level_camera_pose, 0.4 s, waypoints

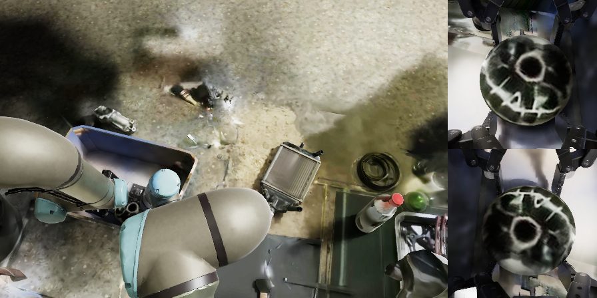R -245 1194 376, -33 94 8, 26 1 97, 73. L -348 1197 403, 34 94 -9, -25 0 -97, 72. Camera 1219, 0 89 45, 100 0 0
R439799344467594508526501597073 L413799351534594491475500403072

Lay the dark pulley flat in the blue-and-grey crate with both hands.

R438799344467594509525500597072 L414800351534594491475500403072
